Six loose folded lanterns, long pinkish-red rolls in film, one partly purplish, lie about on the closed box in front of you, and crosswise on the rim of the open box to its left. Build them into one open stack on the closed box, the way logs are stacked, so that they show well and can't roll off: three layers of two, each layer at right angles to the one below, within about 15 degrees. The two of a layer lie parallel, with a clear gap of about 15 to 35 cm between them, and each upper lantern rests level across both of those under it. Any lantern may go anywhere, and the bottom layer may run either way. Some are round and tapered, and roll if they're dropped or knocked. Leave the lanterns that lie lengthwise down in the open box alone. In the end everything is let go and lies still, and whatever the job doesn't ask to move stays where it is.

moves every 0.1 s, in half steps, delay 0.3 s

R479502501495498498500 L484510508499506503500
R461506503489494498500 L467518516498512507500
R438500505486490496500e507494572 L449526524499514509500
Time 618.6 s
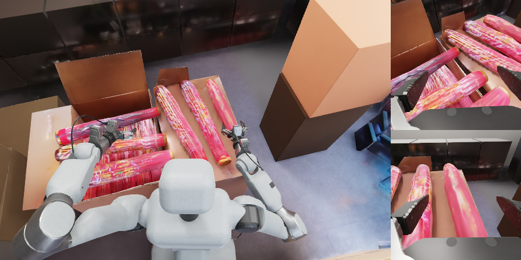C560 R549783430488528595599499513101e606793286 L414747402526559577595496471100e405655267

R432498507483490495500e525470593 L442530527497516510500
R426498507483488493500 L438532528497516510500
R429498508485490493500 L437530531498516511500
R429502508485490493500 L437532531498516511500
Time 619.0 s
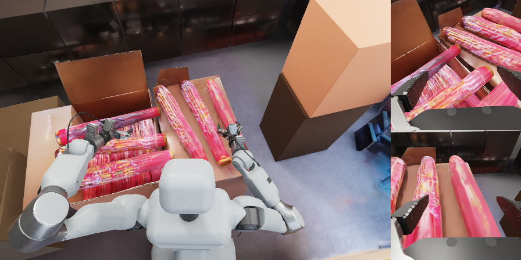C560 R543786431486536592599499516101e605793293 L410750404530561574593500463100e400655272

R429502508483488493500e514430610 L437530531498518511500
R431502510482488492500e505428609 L439530530498518511500
R436498512484490491500 L439530532498516511500
R431500510485490493500 L439530532498518511500
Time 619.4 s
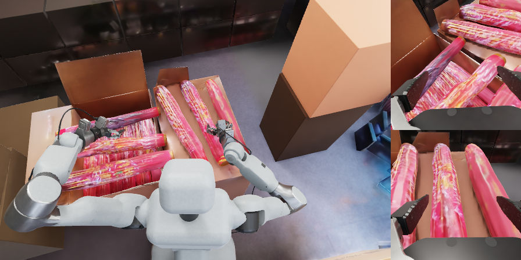C560 R525788431480551583597499524101e609783317 L397758410535566567586507449100e390659285

R431502510485490493500e473442590 L439530532498518511500
R432504512483490493500e470436587 L437530533498516511500
R434502513483490493500 L439530532498518513500
R434502513483492493500 L439530530498518513500
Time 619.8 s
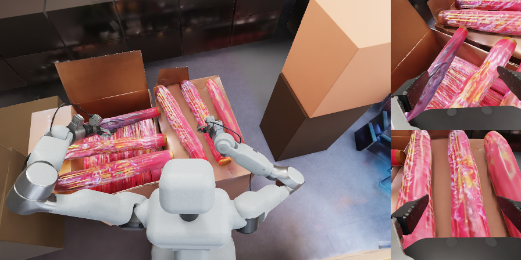C560 R513789432477562575595498531101e608773335 L387764414538569561578512438100e384663295

R434502511483492493500e456434573 L439530530498518511500
R434502511483490493500e456424567 L439530532498518511500
R437502514485490493500 L437530533498518511500
R438510516485492493500 L439530532498518511500
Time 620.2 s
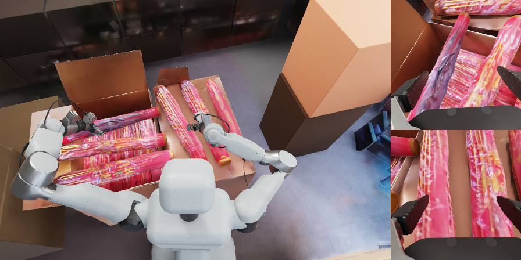C560 R496791433474574562592500539101e598760353 L374771420540575553566517427100e377671308

R438516518483492493500e446422551 L437532533498518513500
R457522522490496495500e460436536 L437532531498518513500
R478524529496500495500 L437534531498518513500
R490520514 L439536532498516513500
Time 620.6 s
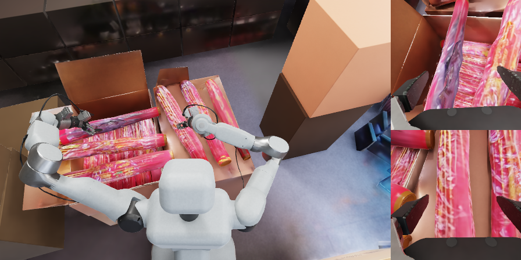C560 R484793434473581552589501545101e589749364 L364777425541578547555520419100e373679318

R496506506e499462504 L445536530498516511500
Re505448502 L464522519500510506500
R508496504 L473524518500506506500
R507498502 L481526519499506504500
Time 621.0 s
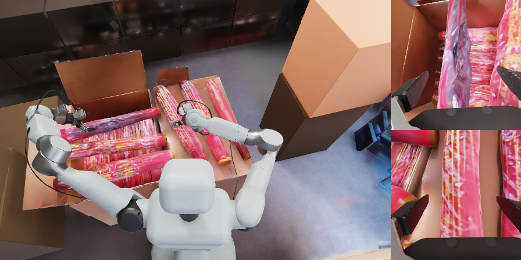C560 R477797437474585546588502547101e583741370 L352785432540583539539523411100e372692333

Re504460499 L485530518499506504500
Re502444499 L486522515499506504500e496542518
R506496504 L493512509e494528508
L500508511
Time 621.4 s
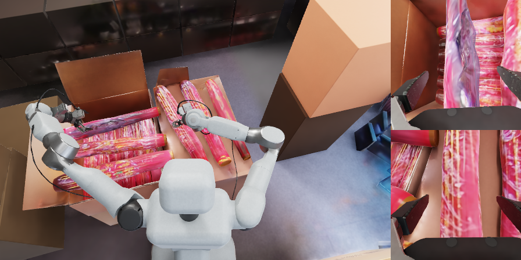C560 R477797437474585546588501547101e583735370 L347789435539584537534523409100e372700340

Re499450498 L500512506
Re497440499 L503514508
R503496503 L503510509
L505510509501502502500
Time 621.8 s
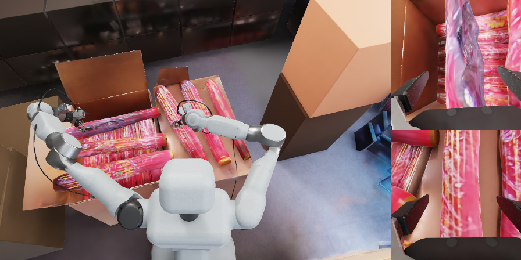C560 R477797437474585546588502547101e583729370 L346793437538585535532524408100e372706343

Re495456498 L503512508
Re492446496 L504508505e496514499
R504498505 L501504502e494510496
L502496506
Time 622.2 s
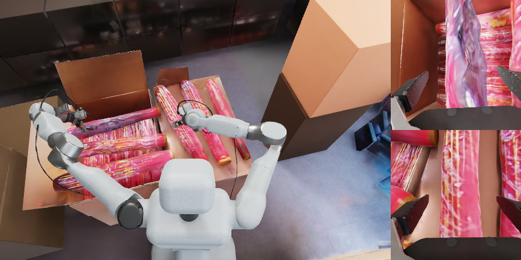C560 R477797437474585546588502547101e583724370 L346796438538585535531524408100e372707344

hold
hold
hold
hold
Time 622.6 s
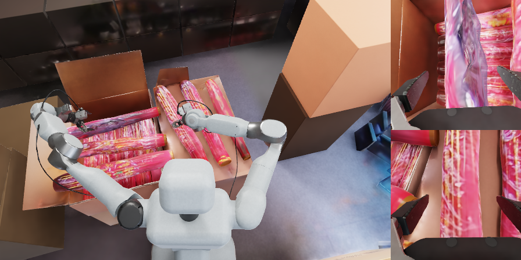C560 R477797437474585546588501547101e582719370 L347796438538586535531524408100e371708344

hold
hold
hold
hold
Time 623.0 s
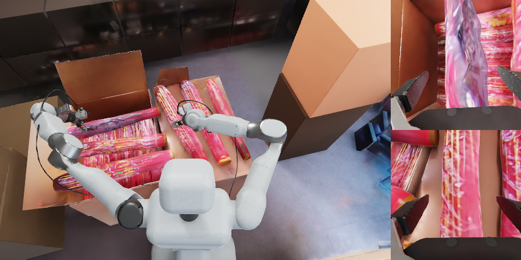C560 R477797437474585546588501547101e581718370 L347796439538586535531524408100e371709344

R496514508 L505516502
R491530516 L510532505
R489550523 L519550506
R489558527e473508514 L522558509497500499500
R489560529e469506513 L526560514
R493556534 L526558518
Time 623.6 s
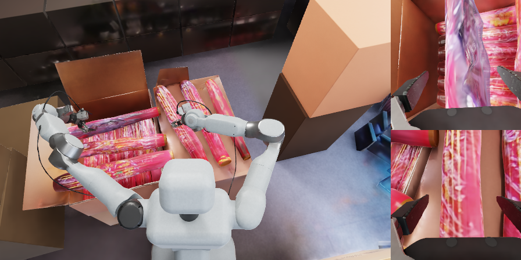C560 R476800440474585546588501547101e579719371 L347800440538585536531525408100e372710345

R491556533 L526554520
R489558529 L524552519
R492548524 L520542514
R496538518 L515534512
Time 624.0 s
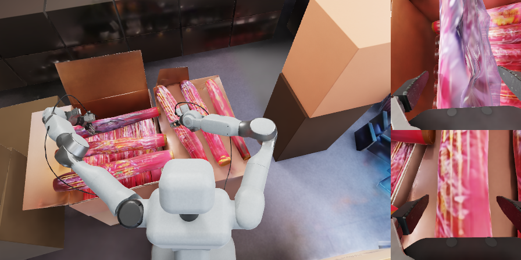C560 R472811446474585546588501547101e573722374 L352812443538585535532524408100e374715349

R499520509500500500460e489498504 L507516508500500500460
R501508502500500500460e494492502 L503506503501500502460e496504495
R503500503500500500460 L501498502501500502460e494498494
R501500502500500500460 L505498502499500498460
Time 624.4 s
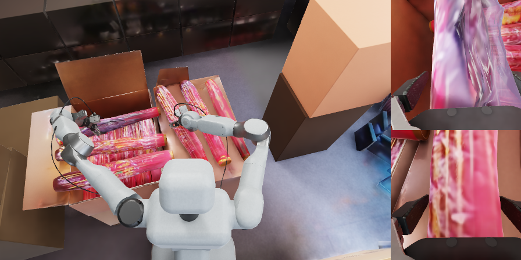C560 R470820450474585546588502547096e569727376 L355819446538585535532524408095e375720352

R501500502500500500460 L505498502499500498460
R501500502500500500460 L501498504500500500460
R501488502 L501476502
R501476502 L501454502
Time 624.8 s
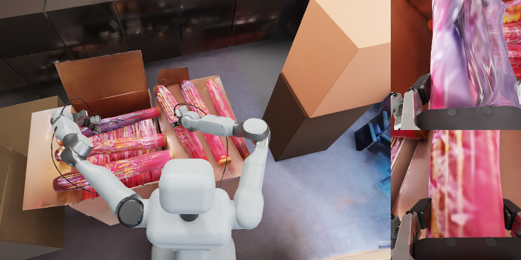C560 R470820450473585546588502547077e568726376 L355820446538586535531523408076e375720352

R501470502 L501432504
R499472503 L498424501
R498476501 L499422503
R498484501e496476499 L499426504
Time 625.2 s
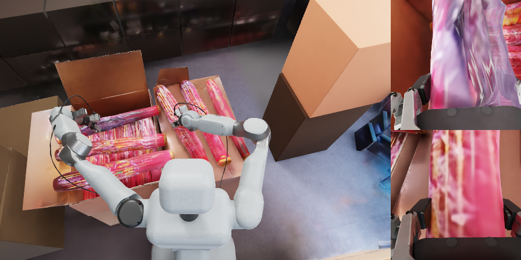C560 R471818450474585545588502547077e568725376 L356814446538586534531523408076e375717351

R499488503e494476500 L501438502
R499494503 L498448501
R497496499 L497458499
R496496499 L498466501
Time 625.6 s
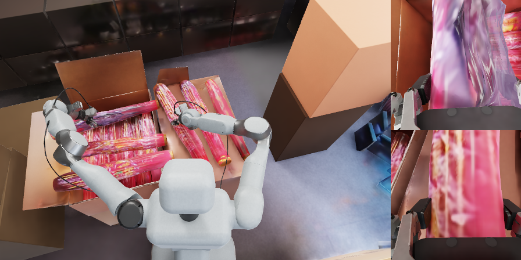C560 R471815450474585545588502547077e568722375 L356800446538586535531523408076e374710348

R496496501 L498478501
R498496501 L500482500
Re494484500 L499484498
Re494482500 L498482501
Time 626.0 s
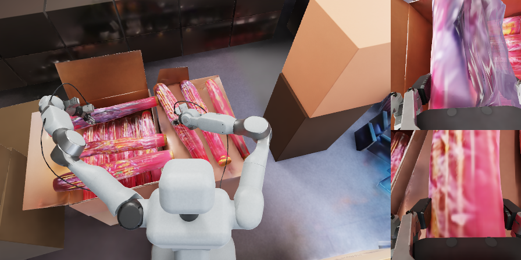C560 R471815450474585546588502547077e568721375 L356793446538586535531524408076e374706347

L500482500
L499480503
L501480502
L499484503
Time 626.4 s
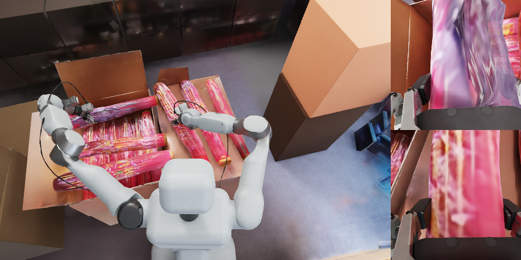C560 R471814450474585546588502547077e567719375 L356790446538586535531523408076e374705346

L501490502
L501494502
L501496502
hold
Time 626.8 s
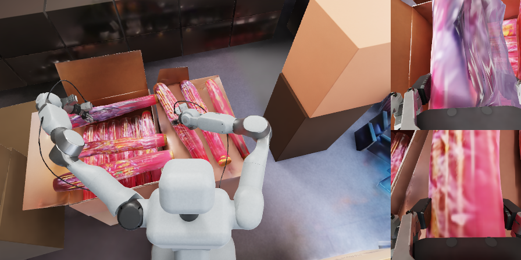C560 R471815450474585546588502547077e567719375 L356788446538586535531523408076e374704346

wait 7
R502500493500508500490
R501502485500516500490
R496506478500516500490
R496512476500514500490
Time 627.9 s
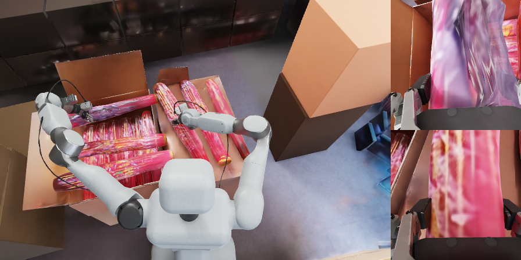C560 R471815450474585546589502546077e567719375 L356787446538586535531523408076e374704346

R500516481500514500490
R499512485500510500490e501528504
R497512491e505530502
R498514494
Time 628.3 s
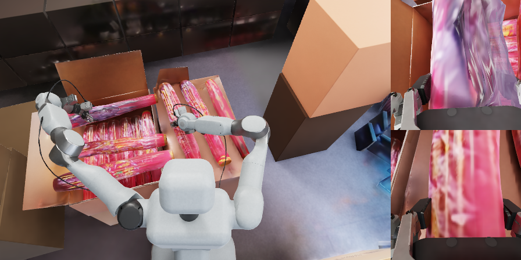C560 R472816447480585550594501535077e566720376 L356787446538586535531523408076e374704346

R504516499
R504516501
R504512501500502500524
R505506502500502500524e504516501
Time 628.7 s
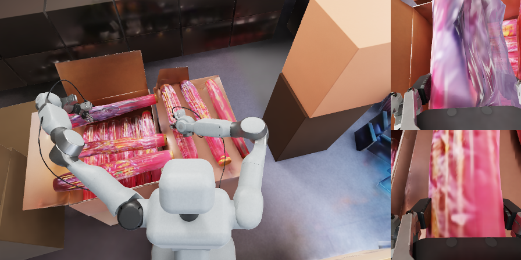C560 R471818445482585550595501532077e565724376 L356787446538586535531523408076e374704346

R503502503500500500521e506514500
R504506499498500501507
R506506500
R506506500
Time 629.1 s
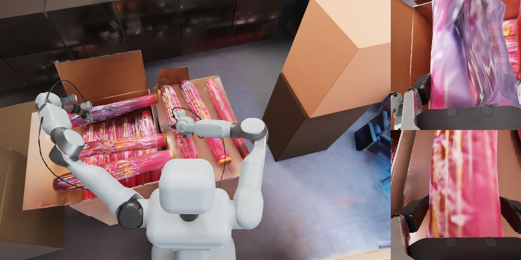C560 R471819445482584551595501532093e566725376 L356787446538586535531523408076e374704346

R504506499
hold
hold
hold
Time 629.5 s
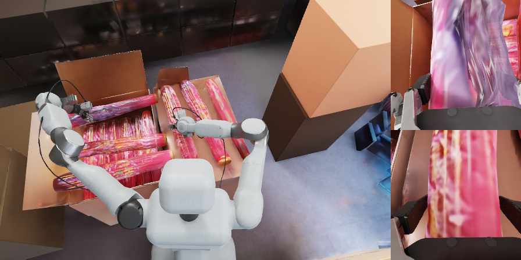C560 R471820445481584550595502532099e566726376 L356787446538586535531523408076e374704346

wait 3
R500480500
R500460500
R499422503
R496402501
R506402504e524474489
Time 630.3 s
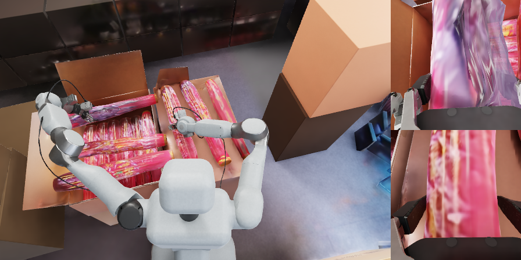C560 R472819445482585550595502532099e567726376 L356787446538586535531523408076e374704346

R518418502e531482487
R540450499
R552468498500496500500
R565490498
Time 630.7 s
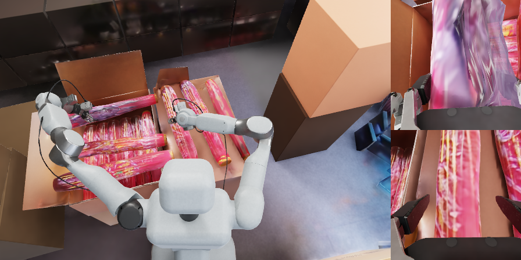C560 R473801446482585550595502532099e571719374 L356787446538586535531523408076e374704346

R566498500500496500500
R567506497500494500500
R567504497
R567504497499496498500e547482466
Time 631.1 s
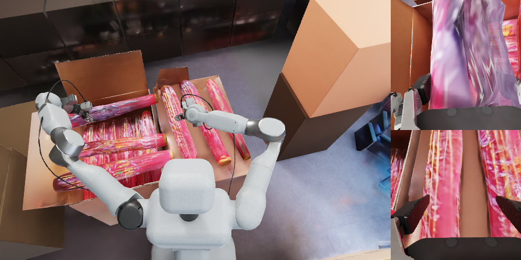C560 R485796446481585550594502533099e581716369 L356787446538586535531523408076e374704346

R560504496e540476469
R540500500
R533502497
R531502497500496500500
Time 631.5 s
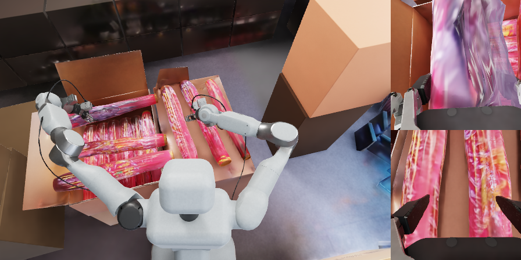C560 R497797446479585549593502536099e591716364 L356787446538586535531523408076e374704346

R536502500e518474479
R527502497e509466484
R516498498
R515500499
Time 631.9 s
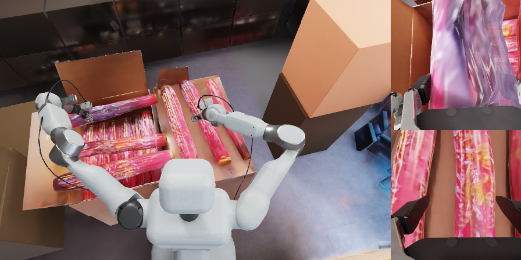C560 R505797446479585549593502537099e597715360 L356787446538586535531523408076e374704346

R513500500
R515500499500498500500e500470489
R514500497e499464490
R517498500
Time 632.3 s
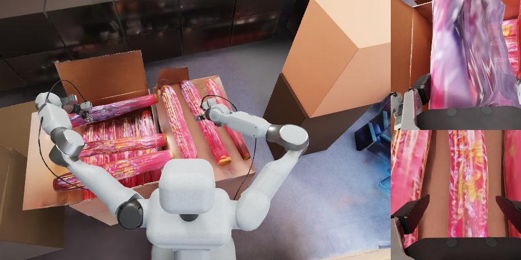C560 R509797446479585549593502538099e598711357 L356787446538586535531523408076e374704346

R512502498
R508502497
Re495484498
Re493484498
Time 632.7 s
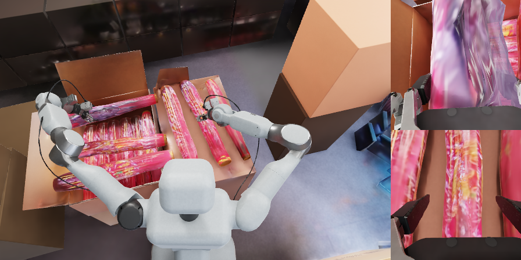C560 R513797446478585549592502538099e599706355 L356787446538586535531523408076e374704346

hold
R496500499
R495500498
hold
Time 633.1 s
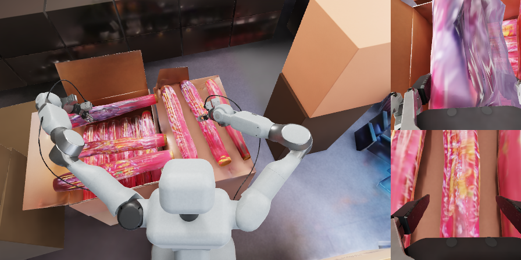C560 R514797446479585549592502538099e599705355 L356787446538586535531523408076e374704346

hold
hold
hold
R497514510
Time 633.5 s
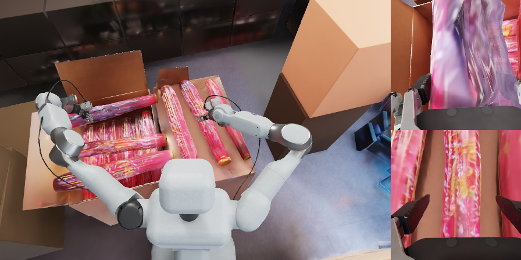C560 R514797446478585548592502538100e599705355 L356787446538586535531523408076e374704346

R493530517
R494548525
R492556531e468512529
R492558531e464512530
R495556534
R497556533
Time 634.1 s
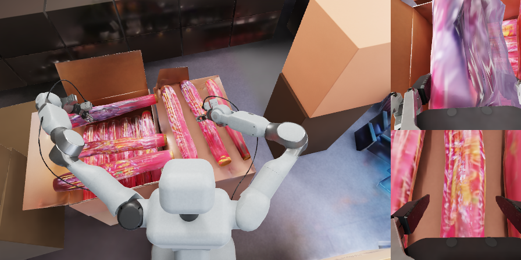C560 R511803450478585548592502539100e595707359 L356787446538586535531523408076e374704346

R494556532
R496546525
R499536520
R502518512500502500460
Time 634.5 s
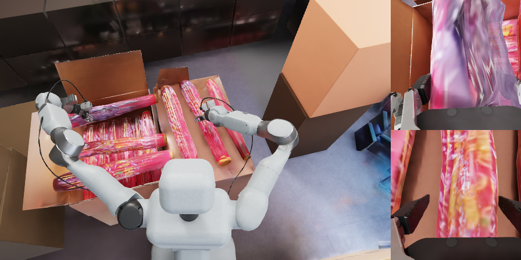C560 R509813455478585548592502539100e589710364 L356787446538586535531523408076e374704346

R504508505500502500460
R503502503500500500460
R503502501500500500460e494494502
R503502501500500500460
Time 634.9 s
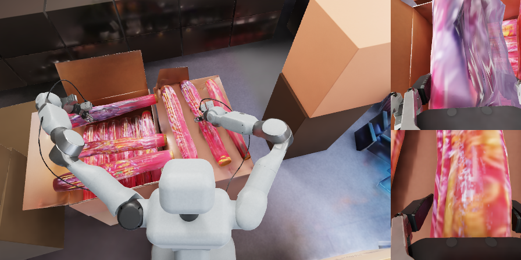C560 R508820459478585548592502538090e586714367 L356787446538586535531523408076e374704346

R503502501499500498460
R503484501
R503464501
R501428504
